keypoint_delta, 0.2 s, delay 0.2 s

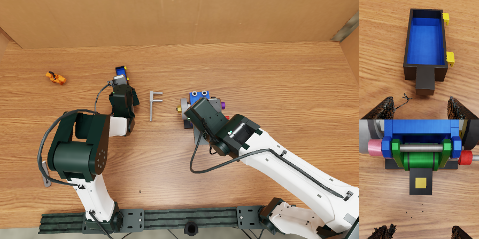R 91 621 211, -4 91 41, 100 1 9, 39. L -228 744 422, -26 50 83, 95 -1 30, 36. Camera 785, 1 93 37, 100 -1 0

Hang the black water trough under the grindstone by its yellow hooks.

R500500500496500500505500501 L495508515510502501500502501
